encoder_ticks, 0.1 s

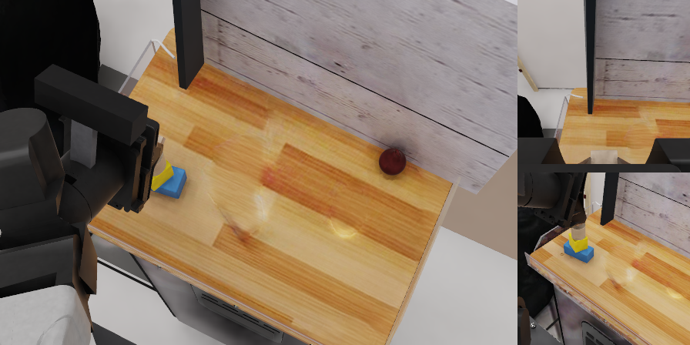R joints 39 53 24 -6 33 21, 257 105 107, 88 1 -48, 1 -100 0, 25. Camera 56 -129 791, 31 16 -94, 44 -90 0
2493,2650,2319,1984,2427,2282,25

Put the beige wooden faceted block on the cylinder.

2494,2660,2317,1985,2428,2283,11
